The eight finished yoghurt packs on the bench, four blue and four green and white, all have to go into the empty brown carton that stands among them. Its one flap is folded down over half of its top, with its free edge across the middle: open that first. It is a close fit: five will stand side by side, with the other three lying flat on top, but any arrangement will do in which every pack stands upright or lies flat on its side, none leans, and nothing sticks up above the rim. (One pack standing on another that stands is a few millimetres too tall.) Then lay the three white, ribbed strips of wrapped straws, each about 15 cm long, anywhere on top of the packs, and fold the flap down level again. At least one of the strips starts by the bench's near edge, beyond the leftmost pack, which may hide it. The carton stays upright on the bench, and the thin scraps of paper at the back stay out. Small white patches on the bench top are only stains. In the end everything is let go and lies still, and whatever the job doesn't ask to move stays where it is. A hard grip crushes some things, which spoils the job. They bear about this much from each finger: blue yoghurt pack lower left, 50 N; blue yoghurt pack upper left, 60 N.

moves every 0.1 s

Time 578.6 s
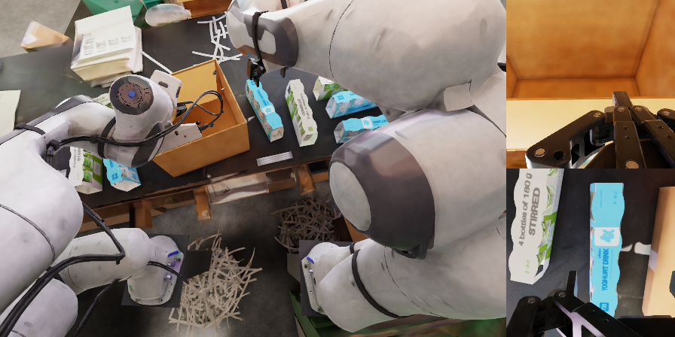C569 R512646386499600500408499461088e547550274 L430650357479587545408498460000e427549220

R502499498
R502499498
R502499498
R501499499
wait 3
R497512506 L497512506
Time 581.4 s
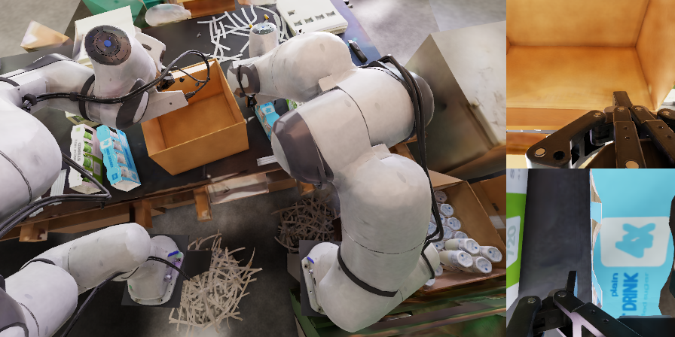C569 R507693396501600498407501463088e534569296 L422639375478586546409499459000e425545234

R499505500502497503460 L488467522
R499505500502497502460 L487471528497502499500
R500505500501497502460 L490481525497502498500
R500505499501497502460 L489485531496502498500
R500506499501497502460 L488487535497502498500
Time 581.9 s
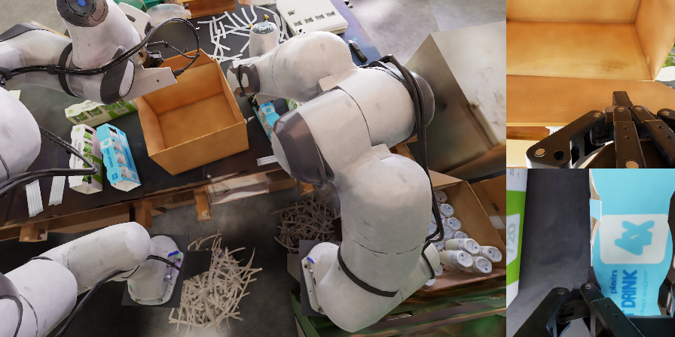C569 R507693396501600499407500463054e534569296 L417628383478586547409499459000e423544238

R500506498501497502460 L486485540497502499500
R500506499501497502460 L483486544497502500500
R500506499501497502460 L482488546497502500500
R500505499501497502490 L482490547497502500500
R500490499501497502490 L483495547497503500500
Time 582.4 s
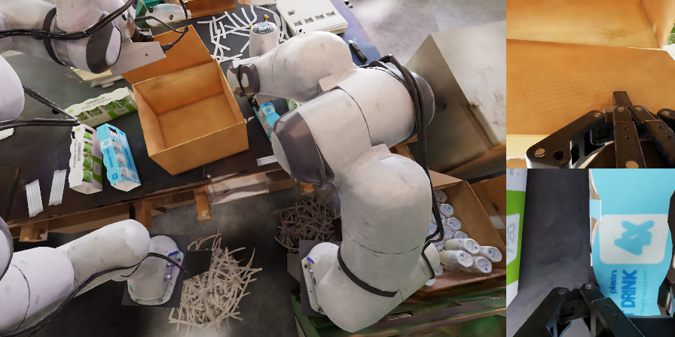C569 R507693396501600499407500463053e534569295 L410622399479586546409500459000e417543253

R501475499501497502490 L484500547497503500500
R500460499501497502490 L484503547497502500500
R501460499501497502490 L490503534497502500500
R501447498501497502490 L494503525
R502438499501497501490 L498501516
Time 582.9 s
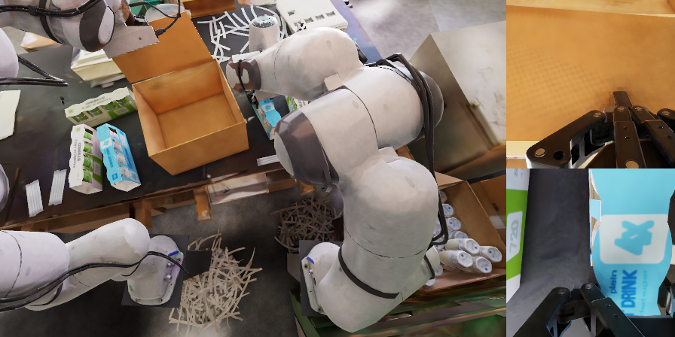C569 R506687396500600499407499463053e535567294 L404624413480587546408499460000e410544267

R503432499 L498500511
R504439500 L499498507
R506439501 L497496492497500500500
R506439502502498499490 L496495478496501499500
R506436503502498498490 L494494466495501499500
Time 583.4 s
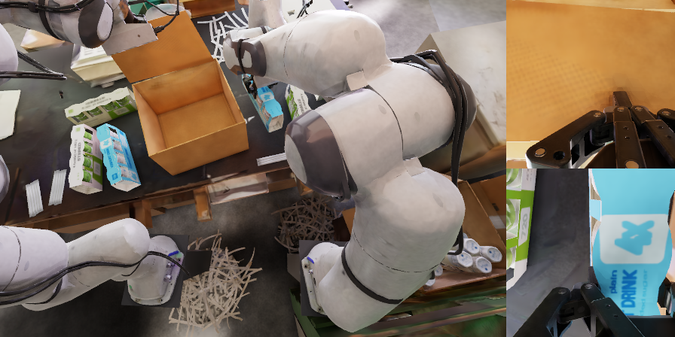C569 R505671395497600498407496462053e538562289 L403624414480588544408500460000e409545268

R507444504502498498490 L495492464495502499500
R505442506502498497490 L491492455495502500540
R504441508502498497490 L489493449494503500540
R502437510503498496490 L486495444493503499540
R503444509503499496490 L489496451495502499540
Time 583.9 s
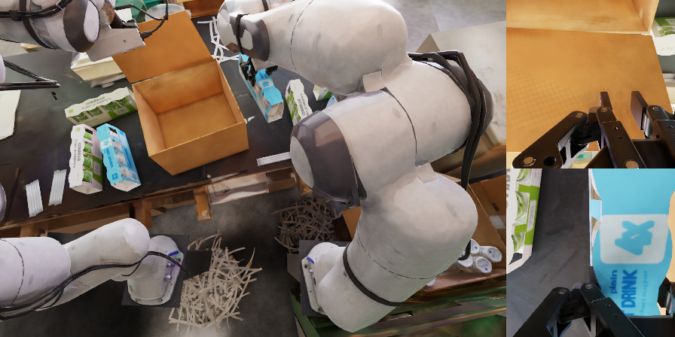C569 R503656397496600497408495461053e539560287 L398623404482590539408499461031e412543261

R498444508503499496490 L487499453495503499540
R493444507503500496490 L485502454495503499540
R488441507503500496490 L482505452494504498539
R490448507503501496490 L486503459495503498528
R482458502503501496490 L485504458495504498516
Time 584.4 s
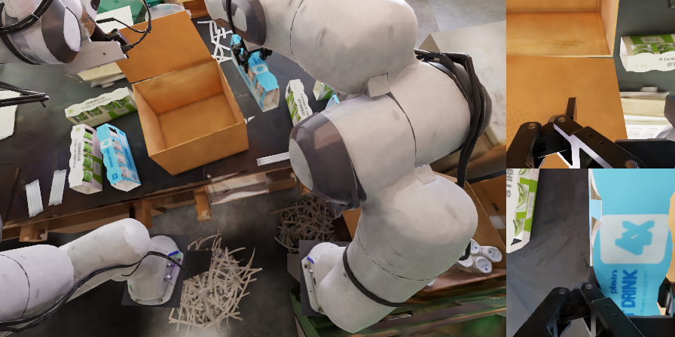C569 R498642398496600497409495460053e539560287 L389625393483592535407497462084e414543254

R475468498503501496490 L484505457494504497500
R467474494503501496490 L481507454494504497500
R462479491503501496490 L479507453494504496500
R460482490504501496490 L479507453494504496500
R462483489504501496490 L480507453494505496500
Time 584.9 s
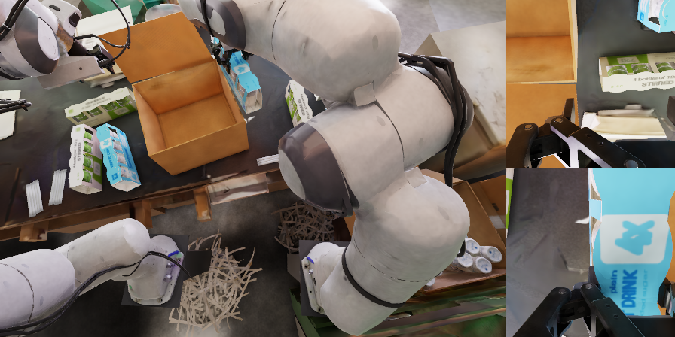C569 R482637392496600496409495459053e534560285 L376630380485595527407496464088e414542248

R471484493504501496490 L480507454494505496500
R480484497504502496490 L481507454495505496500
R488483500504502496490 L481507455495505496500
R496483504504502496490 L481507455495505495500
R502483506504501496490 L481507456495504495500
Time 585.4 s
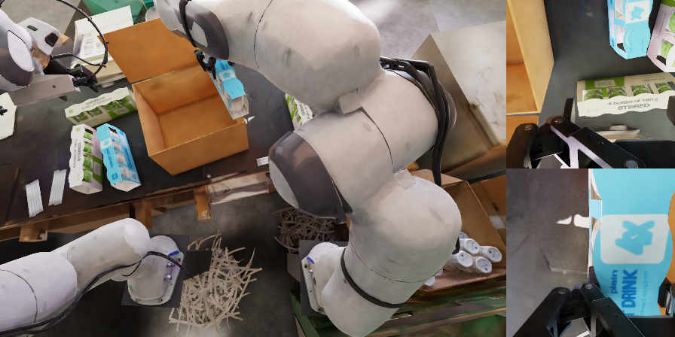C569 R473638388496600496409495460053e531561284 L363634366488597519406495467088e413542245

R505483508504501496490 L480506457495504495500
R506483508504501497490 L480506457496504495500
R505483507504501497490 L480506457496505495500
R505483507504501497490 L481506457496505496500
R504485506503501497490 L481506458496505496500
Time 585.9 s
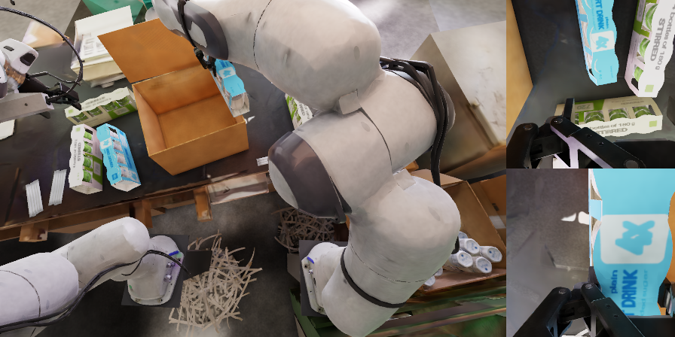C569 R474636390498600499408498460053e531561284 L351639353492599512405496469088e412542243

R503489503 L481506458495505496500
R502494501 L480506458495505496500
L478506459495505497500
L477507460495505497500
R501502499 L480507463495505497500
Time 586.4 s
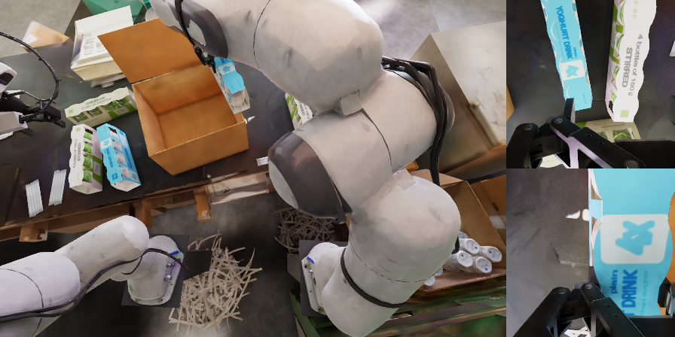C569 R474633390500600500408500460053e531561284 L339642339495600506405497470088e410542242

L487506472496505497500
L490506477496505498500
L492506482497505498500
L493506483497505498500
L493505485497505497500
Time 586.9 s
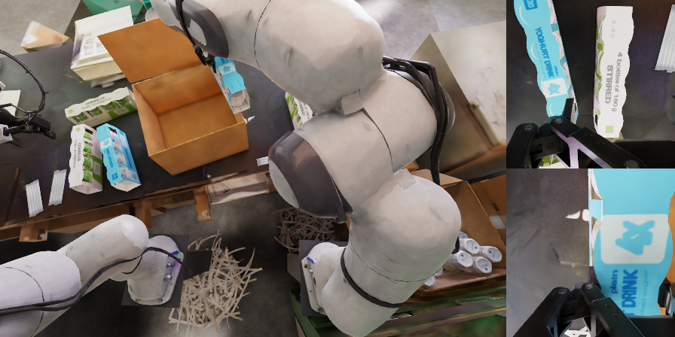C569 R474633390500600500408500460053e531561284 L333644331496600502404497472088e409542242

L495504487497504497500
L496503489498504498500
L497502491498504498500
L497501491498504498500
L498501492498504498500
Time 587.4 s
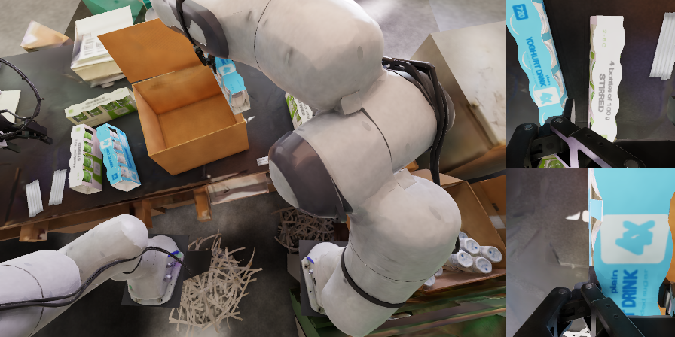C569 R474634390500600500408500460053e531561284 L330646328497600500404497472088e409542243

L498500493498504498500
L499500495498504498500
L501499496499504498500
L501498497499504498500
L502498498499504498500
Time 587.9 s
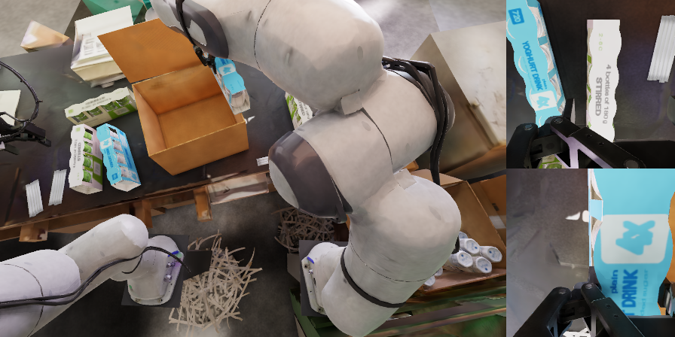C569 R474634390500600500408500460053e531561284 L329646327497600500404497473088e408542243

L502498498499504498500
L502498498499503498500
L502498499499503498500
hold
hold
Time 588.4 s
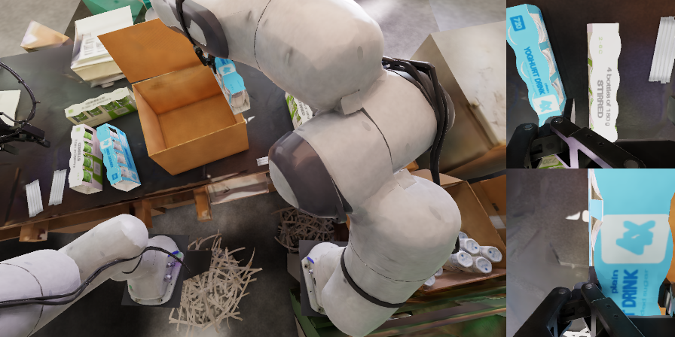C569 R474634390500600500408500460053e531561284 L330646326498600498403498476088e408542243

hold
L501501502
L502500501
L502500501
L502500501
L502500501
L502500501
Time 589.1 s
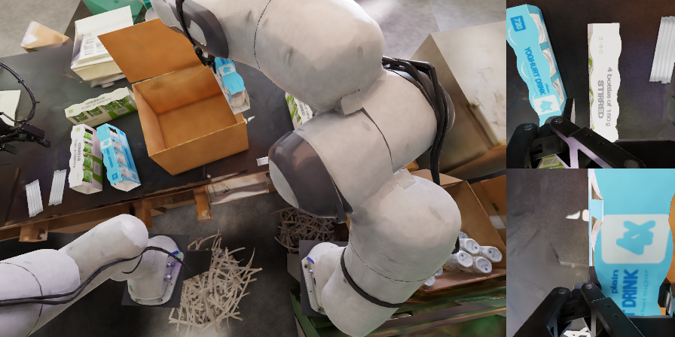C569 R474634390500600500408500460053e531561284 L330646326499600498403498476088e408542243

hold
hold
hold
R487505495499500502490 L497511509
R473510490498500504490 L494523518501499500500
R466514488498501505490 L492530523
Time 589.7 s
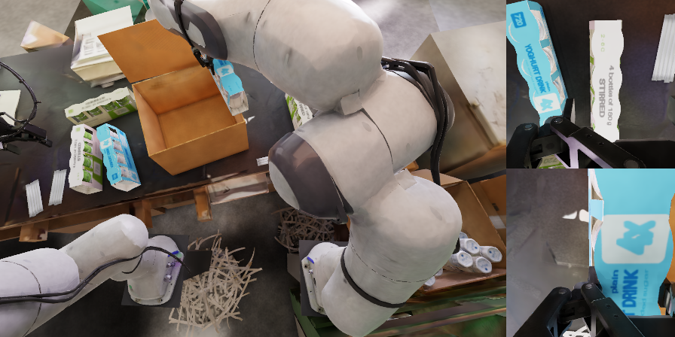C569 R471634389499600500409499459053e531561284 L329648328500600499403500476088e406542246

R458517485497502507490 L490538528
R453519485496502508490 L490542531
R451521485495502509490 L490542533
R450522487495503509490 L491544529
R449523488495503509490 L493546525
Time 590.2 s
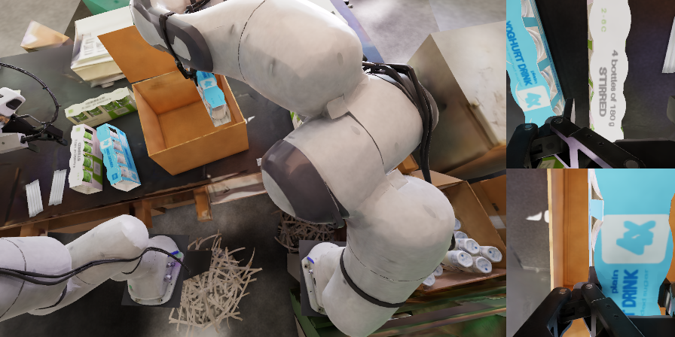C569 R457640382492600497409491459052e528562284 L326663336500600499403500476088e398544258

R449523489495503509490 L494547521
R449522489495503509490 L497548515
R448522489495503509490 L498548511
R448521489495503509490 L500548508
R447520489495503509490 L501546505
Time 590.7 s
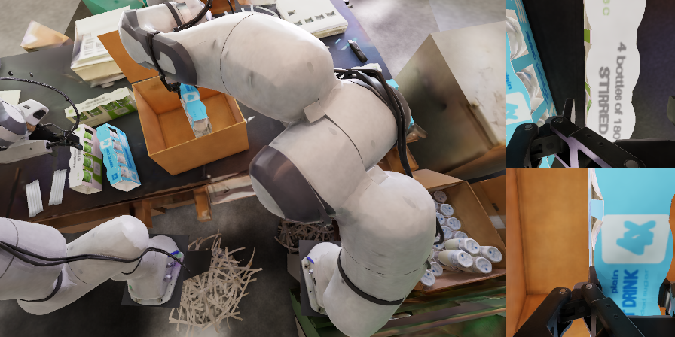C569 R441648376484598494410482460052e524565285 L324681340500600498403500475088e390547270

R446520490495503509490 L503543504
R446520491495504509490 L504541503
R448524492495504509490 L505530503
R450529493495504509490 L505520503
R452532494495503509490 L505511503
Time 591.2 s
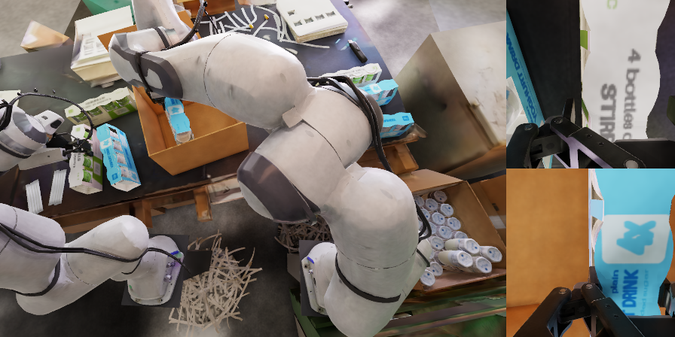C569 R426656370476597491411474461052e519570286 L324694339500600498403500475088e385551277

R458537496495503507490 L505505503502500501460
R463541498496503505490 L505501504502500501460
R466544499496503504490 L505501503502501501460
R470547500497503503490 L505501502501501502460
R473548501497503503490 L502501499501500502460
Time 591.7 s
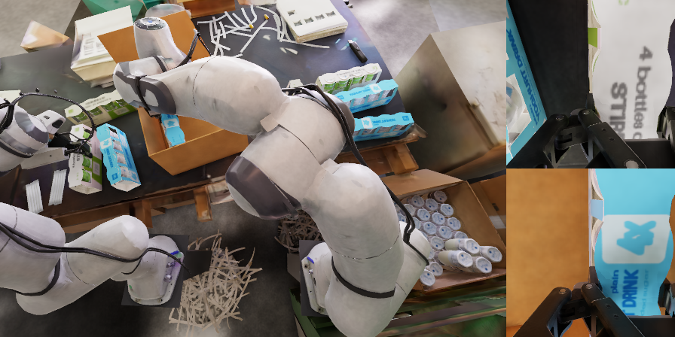C569 R417671367474596490412472461052e514577288 L325694341501600499403500475052e385551277

R476549501497503503490 L502502499501500502460
R477549501497503504490 L502491499501500502460
R477549501497503504490 L502479499501500502460
R480536502497503504490 L502478499
R482524502497502503490 L502464499
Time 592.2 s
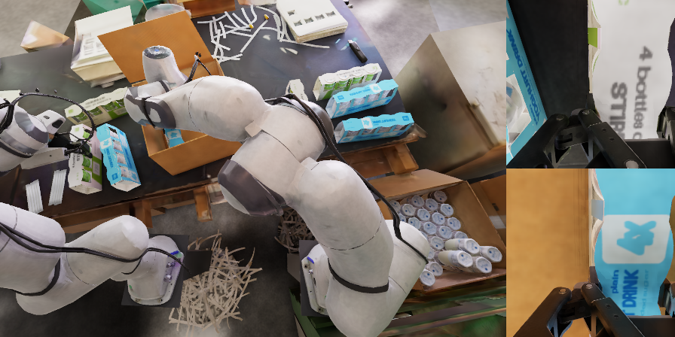C569 R413687366474596490412472462052e510584291 L325694341501600499403500475052e385551277

R484514503497502503490 L502449499
R485509503497502504490 L502434499
R486506503497502504490 L501437500
R488506503497502503490 L502434499501500503490
R488506502497502503490 L503434499501500503490
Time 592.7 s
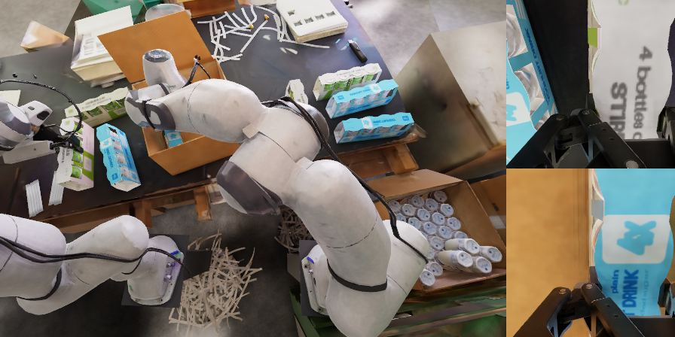C569 R412689366473596490412472462052e509586291 L325682341501600499403501476052e389548271

R489506502497502503490 L504433499
R489506502497502503490 L503441499500499503490
R489506502497502503519 L510442500500498503490
R491506503497502502519 L517443502500497503490
R493504503498501502519 L523441503500497504490
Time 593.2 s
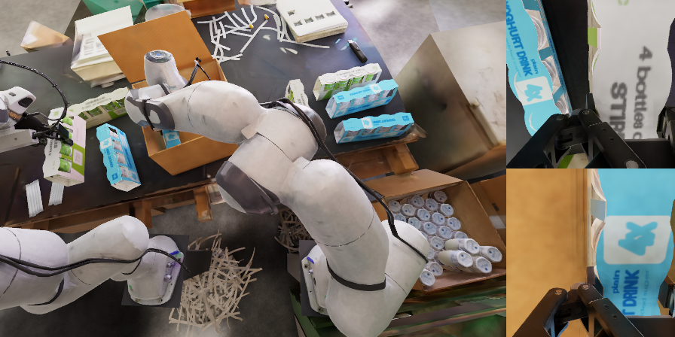C569 R409690366470595489412468465064e508588292 L328666341503600499403502476052e395545263

R497503502499500501514 L519450502501497504490
R504505500 L525453503501497504490
R507506500 L531456504501496504490
R507505500 L538457504500495504490
R507505500 L532463502500496504490
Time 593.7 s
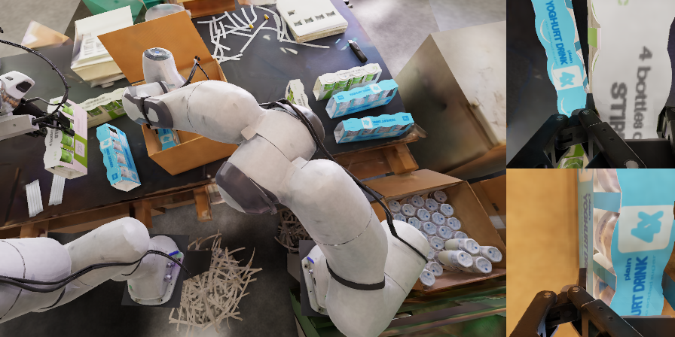C569 R408688366469594489412467465071e508588292 L338656345503600499404503473052e401543256

R512491502 L533463501501496505490
R516477503 L533462500501496505490
R521464505 L537460501501496505490
R522468503 L529464499501497505490
R529468503499502497500 L530464500501496505490
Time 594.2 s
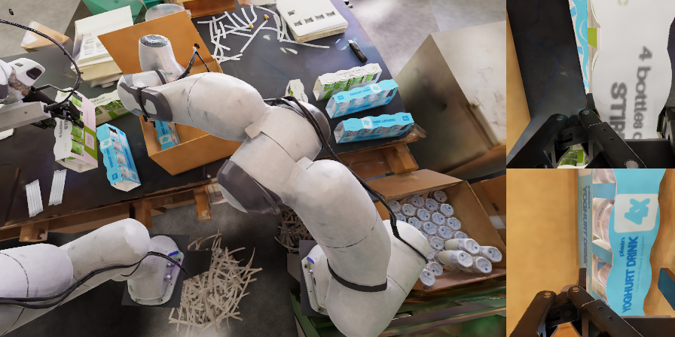C569 R409679369469594489412467465071e509585291 L350649348503600498405502470052e405542251

R535471503498504497500 L531464500501496505490
R541472504498506497500 L535463501501495504490
R539479501498506497500 L530466500501496504490
R544482500497509496500 L534466502502496504490
R548485500496511496500 L537466504502495504490
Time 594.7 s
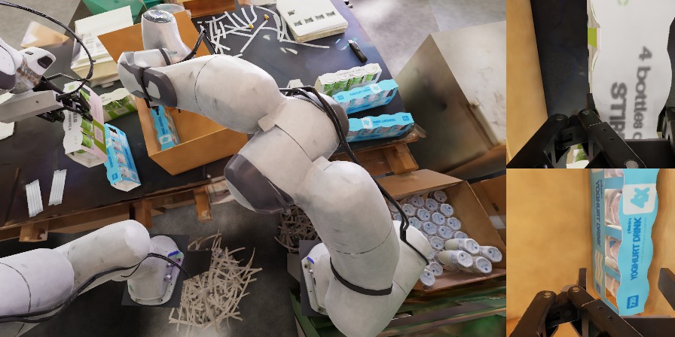C569 R418668375469595491410468470071e514578290 L362644350502600497405501468052e409542248

R552485501496513496500 L542465507502495504490
R555484502496514496500 L547466509503495503490
R556483502496515496500 L548467511503496503490
R556483501496515496500 L548468512503497502490
R555483500496515496500 L547471513503497502490
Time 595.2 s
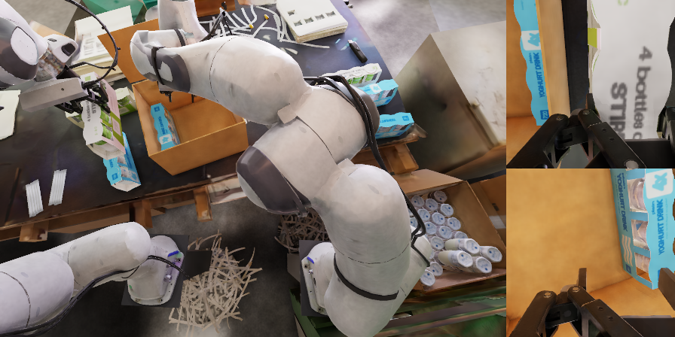C569 R431660381470595494406470483071e519572288 L377640354501600497406500466052e412542245

R555484500496515496500 L546473514503497502490
R555484500496514496500 L546475515503497502490
R555485500496514496500 L542477515503497502490
R555485500496515496500 L539478514502497501490
R555486500496515496500 L535479515502497501490
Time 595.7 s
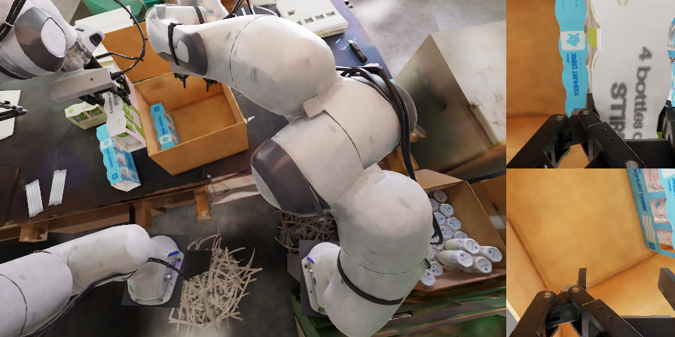C569 R447651386472596497404472500071e525566286 L394638359500600498406499466052e413542245

R557488498496515495500 L523481512502497501490
R558490496496515495500 L513482509502497501490
R559492495497515495500 L505484507502497501490
R561495492497515495517 L502484506501497501490
R563498489497515494517 L502484506501497501490
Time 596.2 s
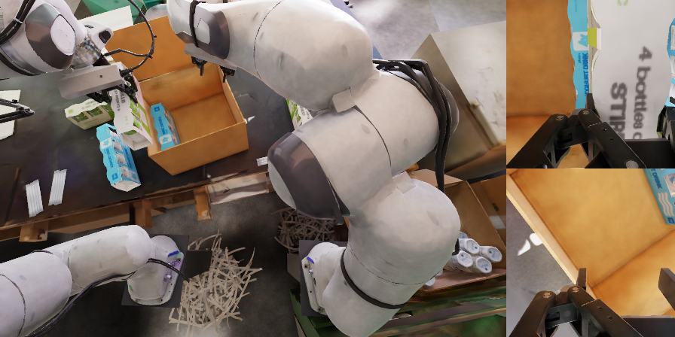C569 R465644391473596499406474519078e532560283 L399637361500600498406499466052e414542245

R564500486497515494516 L502484506502497501490
R565502483497514493500 L501485505
R565505481497514493500 L501490503
R564506479497514494500 L501494500
R564508478497514494500 L501498498
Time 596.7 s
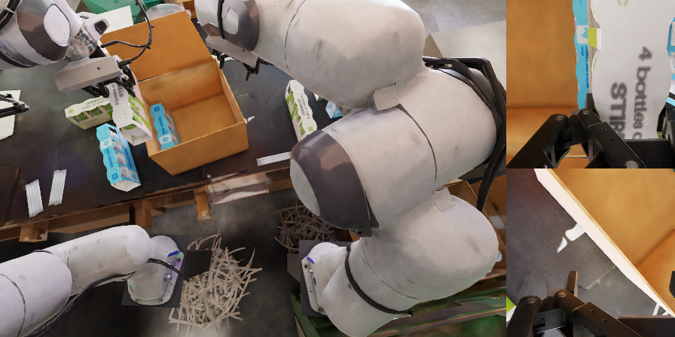C569 R484642391476597500410477536088e538555279 L400633363500600499407499463052e414542246

R564509477498514494500 L500500497
R563510477499514494500 L499500497
R562510477499514494500 L498500497
R561510476499513494500 L498500497
R561509476499513494500 L498500497
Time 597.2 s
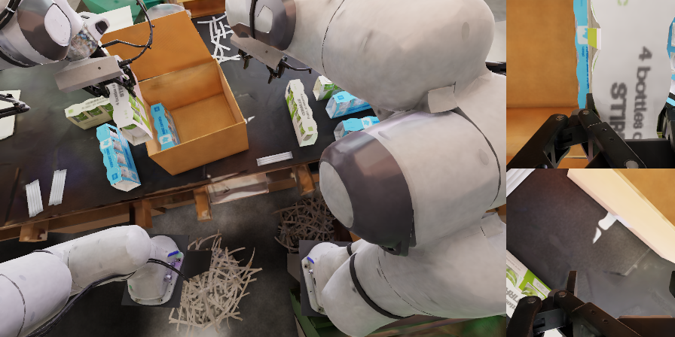C569 R503642388479598501416481551088e545550274 L400633363500600499407499463052e414542246

R560509476499513494500 L498500497
R560509476499514494500 L498500497
R559510476499513494500 L498500497
R558510476499513494500 L498500498
R558510475499513495500 L498500499
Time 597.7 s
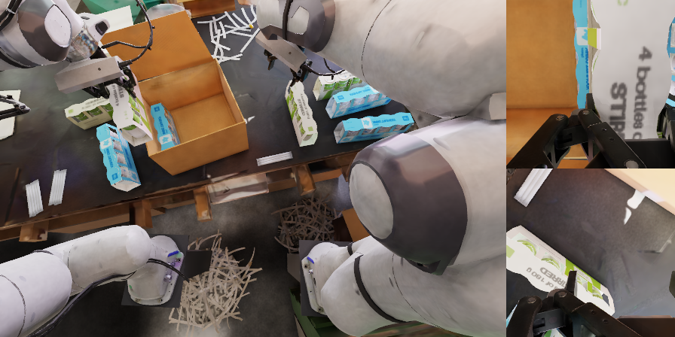C569 R522642386483598502425485565088e552548269 L400633362499600499407499463052e414542245

R557510476499513495500
R557510475499513495500
R556509475499513494500
R555509475499513494500
R554509475499513495500
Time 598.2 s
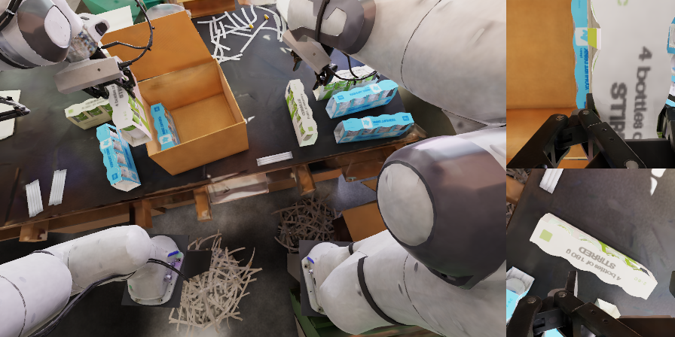C569 R542642383486599503437489577088e557546265 L400633362499600499407499463052e414542245

R554510475499513495500
R553510475499512495500
R553510475499512495500
R552510476499512495500
R551510476499512495500
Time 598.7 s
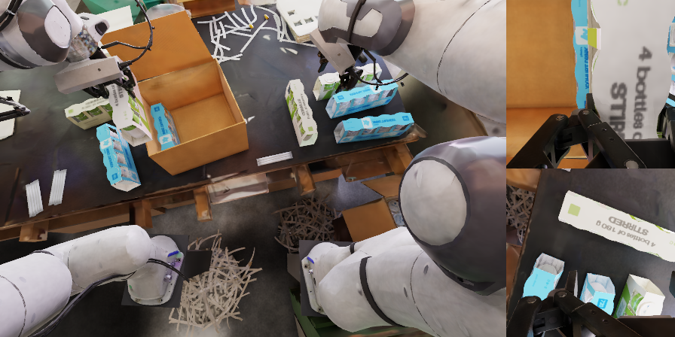C569 R561643380489599503451492587088e562545262 L400633362499600500407499463052e414542245

R551510476499512495500
R550510475499513495500
R550509475498512495500
R549509475498512495500
R549509475498512495500
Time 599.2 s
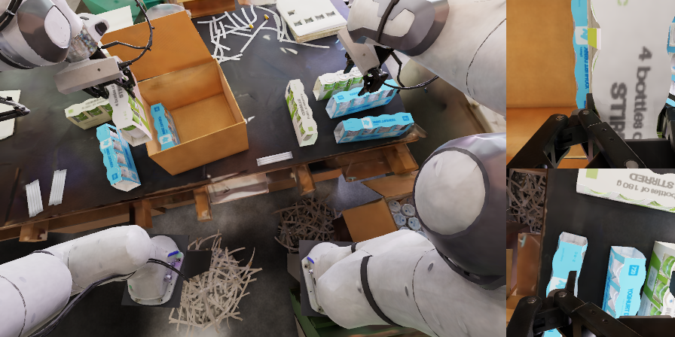C569 R580643377493600503465494594088e565545261 L400633362499600500407499463052e414542245

R548509475498512495500
R546510475498512495500
R541510476497510495500
R534510478497509495500
R528510480497507496500
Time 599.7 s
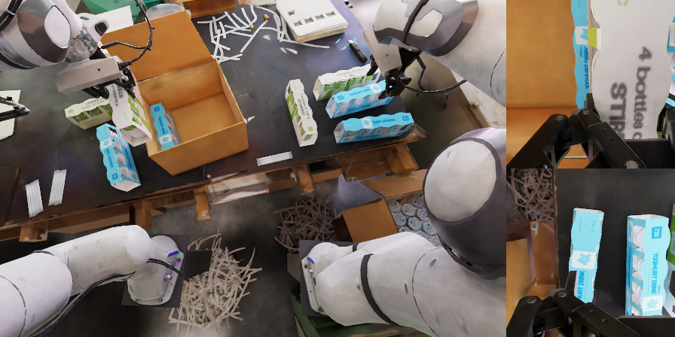C569 R594643374495600503478496598088e567545261 L400633362499600500407499463052e414542245

R523510481497506496500
R519510483497504496500
R516510484497503496500
R515510485497503496500
R514510485497503495500
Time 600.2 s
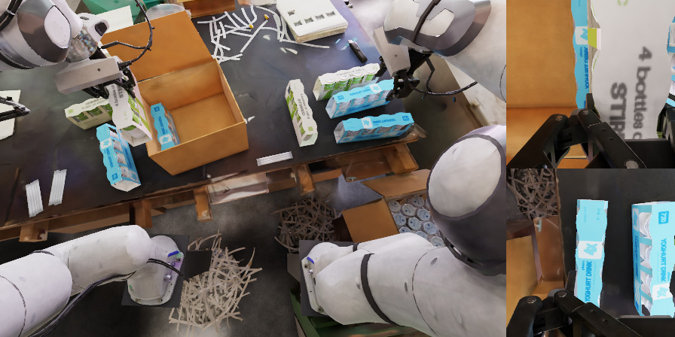C569 R601643373496600503484496599088e568545260 L400633362499600500407499463052e414542245

R515510486497503495500
R515510486497503495500
R514510487497502496500
R512510487497501496500
R509510488497501496500
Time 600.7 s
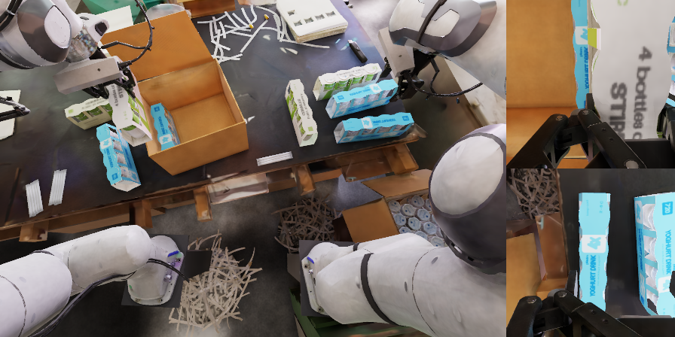C569 R604643372496600503487496599088e568545260 L400633362499600500407499463052e414542245

R507510489497500496500
R506510489497500496500
R506510489497500496500
R506510489497500496500
R505510490497500497500
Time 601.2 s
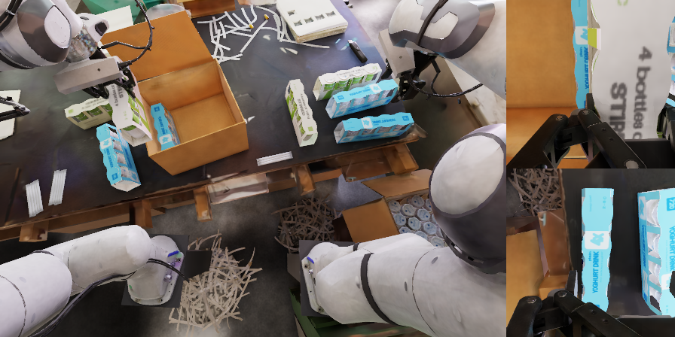C569 R605644371498600502487498599088e568545260 L400633362499600500407499463052e414542245

R502508492498500498500
R500506495
R499502498
hold
R499499501
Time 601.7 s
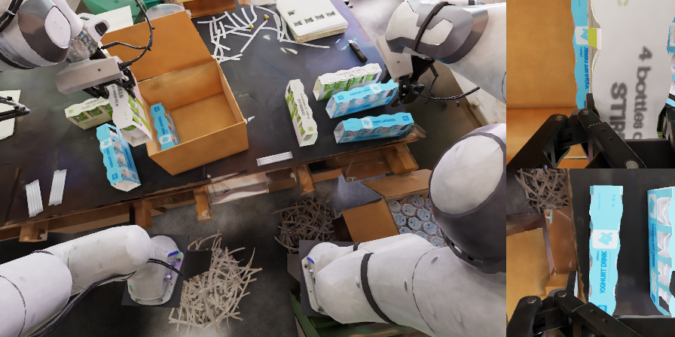C569 R606646369500600500487500599088e568545260 L400633362499600499407499463052e414542245

R499499501
hold
hold
hold
hold
R507511500 L513505505500500498490
